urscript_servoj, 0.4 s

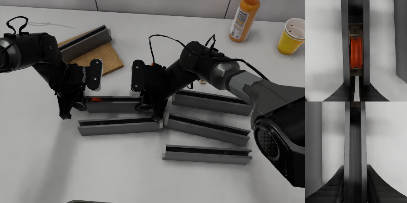R joints 30 133 -93 42 49 -91, 363 41 36, -7 57 -82, 99 10 -2, 21. L joints -12 115 -70 -16 48 84, 347 188 26, -4 -21 -98, -99 -9 6, 5. Camera 25 -23 687, 47 5 -88, 10 -100 0
servoj([0.5282, 2.3208, -1.6254, 0.7330, 0.8493, -1.5839]) # right
rq_move(201) # right
servoj([-0.2068, 1.9990, -1.2135, -0.2797, 0.8413, 1.4643]) # left
rq_move(243) # left

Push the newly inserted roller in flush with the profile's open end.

servoj([0.5208, 2.3259, -1.6332, 0.7361, 0.8600, -1.5921]) # right
rq_move(255) # right
servoj([-0.1782, 1.9729, -1.1925, -0.2917, 0.8313, 1.4989]) # left
rq_move(246) # left
